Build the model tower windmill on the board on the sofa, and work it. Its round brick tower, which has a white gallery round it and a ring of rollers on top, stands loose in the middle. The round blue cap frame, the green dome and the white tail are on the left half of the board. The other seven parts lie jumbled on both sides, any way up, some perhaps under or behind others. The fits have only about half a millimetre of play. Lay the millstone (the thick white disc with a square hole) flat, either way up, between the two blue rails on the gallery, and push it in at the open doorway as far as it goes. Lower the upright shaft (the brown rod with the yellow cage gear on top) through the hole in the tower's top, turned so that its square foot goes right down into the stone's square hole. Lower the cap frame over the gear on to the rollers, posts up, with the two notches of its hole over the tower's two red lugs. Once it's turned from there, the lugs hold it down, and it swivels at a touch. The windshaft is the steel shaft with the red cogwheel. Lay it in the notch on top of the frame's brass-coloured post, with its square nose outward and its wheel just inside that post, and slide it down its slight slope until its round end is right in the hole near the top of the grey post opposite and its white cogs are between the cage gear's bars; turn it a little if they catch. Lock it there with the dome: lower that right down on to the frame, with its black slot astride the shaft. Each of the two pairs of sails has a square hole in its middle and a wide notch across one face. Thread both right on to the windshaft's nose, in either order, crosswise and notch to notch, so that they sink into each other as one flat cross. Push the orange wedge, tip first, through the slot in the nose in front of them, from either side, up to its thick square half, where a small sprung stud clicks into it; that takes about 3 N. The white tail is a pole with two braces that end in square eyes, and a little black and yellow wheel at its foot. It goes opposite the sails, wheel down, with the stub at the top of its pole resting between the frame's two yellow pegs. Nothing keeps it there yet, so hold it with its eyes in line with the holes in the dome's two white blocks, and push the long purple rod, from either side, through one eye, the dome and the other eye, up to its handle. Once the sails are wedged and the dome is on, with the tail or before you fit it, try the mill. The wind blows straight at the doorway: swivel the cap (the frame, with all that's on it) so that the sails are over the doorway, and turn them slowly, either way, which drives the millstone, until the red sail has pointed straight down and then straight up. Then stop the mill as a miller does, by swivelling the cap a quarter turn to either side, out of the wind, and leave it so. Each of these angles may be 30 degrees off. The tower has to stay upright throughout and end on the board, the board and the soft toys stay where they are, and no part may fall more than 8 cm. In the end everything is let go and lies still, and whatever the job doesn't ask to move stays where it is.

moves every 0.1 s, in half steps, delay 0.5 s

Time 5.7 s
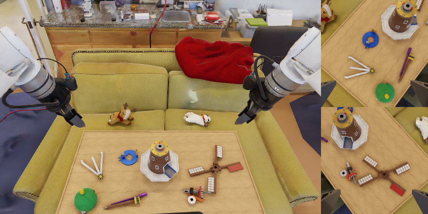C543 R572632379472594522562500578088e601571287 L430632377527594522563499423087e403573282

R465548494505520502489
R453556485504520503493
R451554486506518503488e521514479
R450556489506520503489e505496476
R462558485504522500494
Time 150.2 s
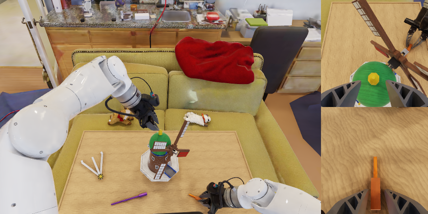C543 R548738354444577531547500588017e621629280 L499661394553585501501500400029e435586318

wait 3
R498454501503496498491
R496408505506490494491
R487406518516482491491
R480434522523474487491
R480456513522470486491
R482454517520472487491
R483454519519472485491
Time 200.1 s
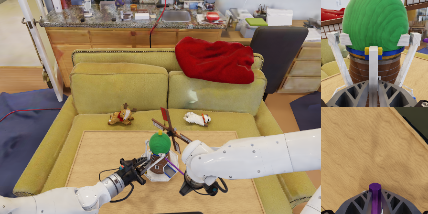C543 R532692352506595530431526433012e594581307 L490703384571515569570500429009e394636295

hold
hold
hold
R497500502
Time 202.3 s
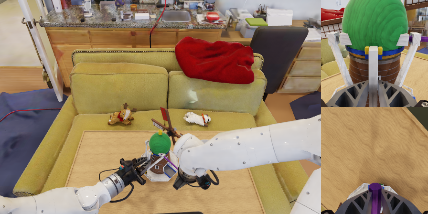C543 R527692357506595530431526432012e586578311 L490703384571515569570500429009e394636295

R487500510
R487500510
R488500507
R488500507
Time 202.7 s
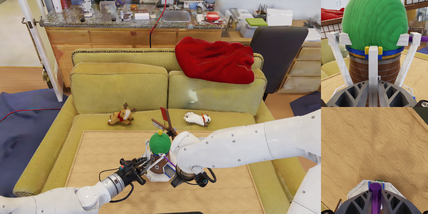C543 R525692359506595530431526432012e583577312 L490703384571515569570500429009e394636295

R489498509
R488498507e482490501
R488500507e480490502
R487500510
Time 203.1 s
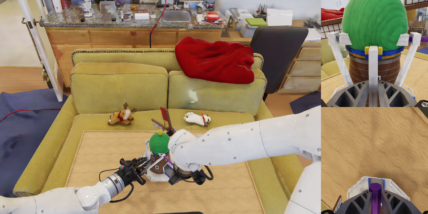C543 R524692361506595530431526433012e581577313 L490703384571515569570500429009e394636295

R487500510
R487500510
R485498510
R488498507
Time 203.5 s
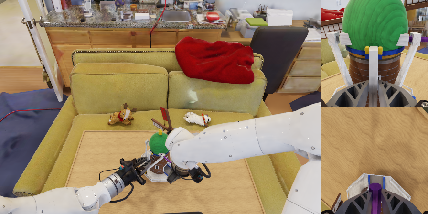C543 R522692362506595530431526432012e579577314 L490703384571515569570500429009e394636295

R488500507
R487500510e480492502
R488500507e480490502
R488500507
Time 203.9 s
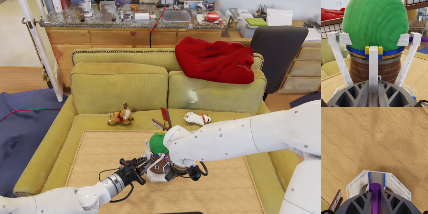C543 R520692364506595530431526432012e577576314 L490703384571515569570500429008e394636295

R488500507
R488500507
R488500507
R487500510
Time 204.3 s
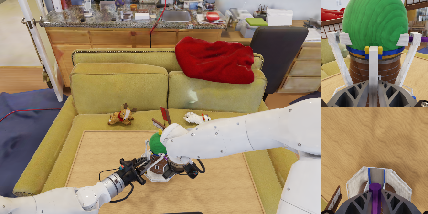C543 R518692366506595530431526432012e574576315 L490703384571515569570500429008e394636295

R488500507
R488500507e480492502
R486500508e478492501
R488500507
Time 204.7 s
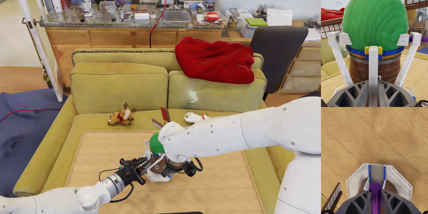C543 R517692368506595530431526433012e572576316 L490703384571515569570500429009e394636295

R488500507
R488500507
R490500506
R488500507
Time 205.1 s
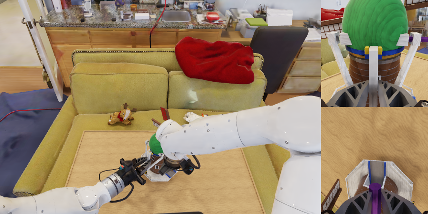C543 R515692370506595530431526432012e569575317 L490703384571515569570500429009e394636295

R487500510
R488500507e479492500
R487500510e477492499
R487500510
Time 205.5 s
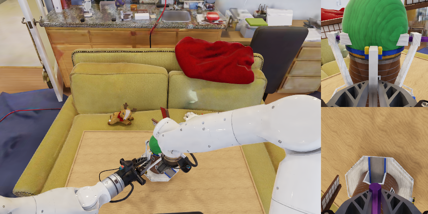C543 R513692372506595530431526433012e567575317 L490703384571515569570500429009e394636295

R488500507
R490500506
R488500507
R491500505
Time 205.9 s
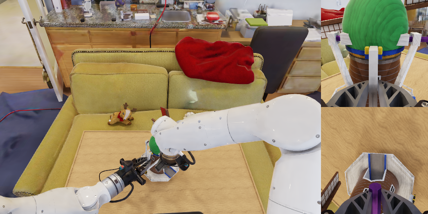C543 R511692374506595530431526432012e564575318 L490703384571515569570500429009e394636295

R494500501
R496500500
R496500500
R496500500
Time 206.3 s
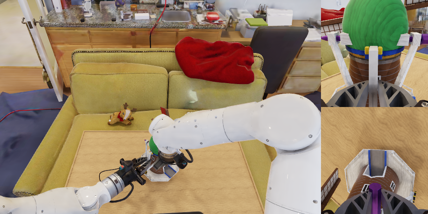C543 R510692375506595530431526432013e562575318 L490703384571515569570500429009e394636295

R496500500
R496500500
R496500500
R496500500498500501514 L500500500500500500514
R496500500498500501514 L500500500500500500514
R495500498501500502511 L500500500500500500511
R498502497
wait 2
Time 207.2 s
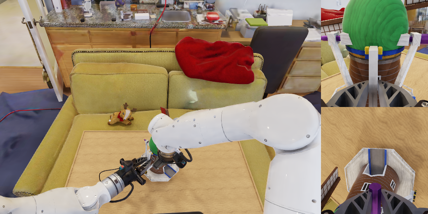C543 R509692376506595530431525432013e561575318 L490703384571515569570500429009e394636295

hold
R501472493500500500505 L479496479500500500507
R499452487500500500505 L462492464500498500507
R496448489 L455494463
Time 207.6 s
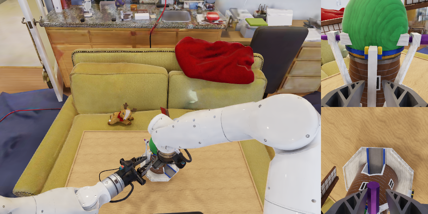C543 R509692376505595530431525432025e562575318 L490703384571515569570500429021e394636294

R500464491 L468492475
R500470491502500499516 L476492481500500500518
R500472491501500497516e490474478 L480492484500500500518
R498474492500500500509e487474477 L482492487502500499510
R502480495 L485494490
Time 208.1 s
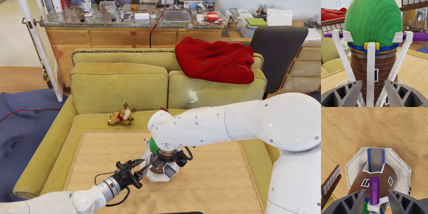C543 R509686374506595529431525432029e562572316 L486702379571515569570500429027e391635291

R504486495 L488496491
R501488493 L488496491
R501488493 L491496491
R500486496e488482482 L489496492
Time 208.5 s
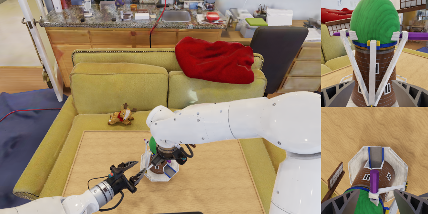C543 R508680372506595530431525432044e562568312 L482701375570515569570499429044e388633286

R500488496e484482484 L492496493
R503494501 L495496498
L498496501
L498496501
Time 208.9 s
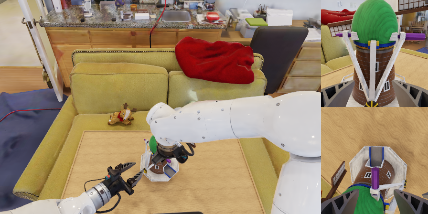C543 R508677371506595530431525433045e562566310 L480701373571515569570499429044e387632284

L498496501
L498496501
hold
hold
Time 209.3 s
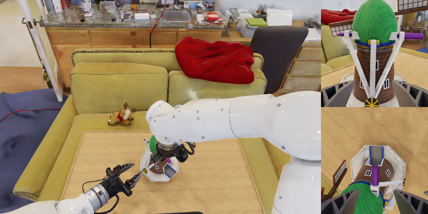C543 R508675371506595530431525432045e560563307 L478701371571515569570499429044e387631282

hold
hold
hold
hold
hold
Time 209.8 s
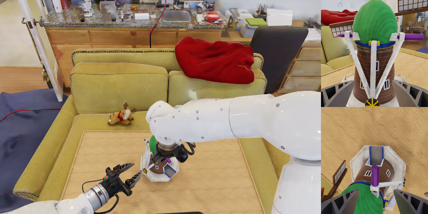C543 R508675371506595530431525433045e560563307 L478700371570515569570500429044e386631282

hold
hold
hold
hold
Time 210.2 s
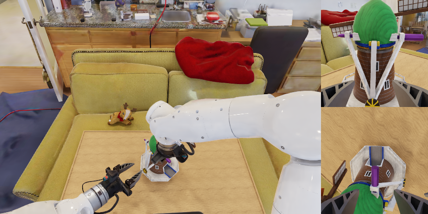C543 R508675371506595530431525433045e560563307 L478700371570515569570500429044e386631282

hold
hold
hold
hold
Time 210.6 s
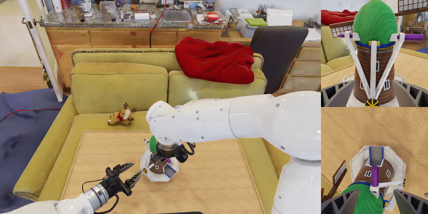C543 R508675371506595530431525433045e560563307 L478700371570515569570500429044e386631282

done
